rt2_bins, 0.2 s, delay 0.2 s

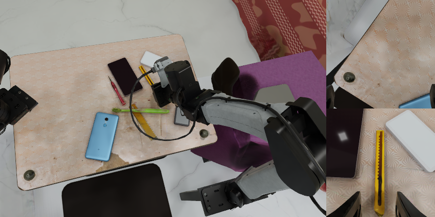R 383 -160 55, 66 21 -72, 31 -95 0, 36. L 301 244 153, 10 10 -99, 65 -76 -1, 97. Camera 62 1 728, 33 -21 -92, -25 -96 14

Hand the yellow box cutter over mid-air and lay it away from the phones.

0 134 129 115 128 128 128 163 128 128 128 128 128 128 1
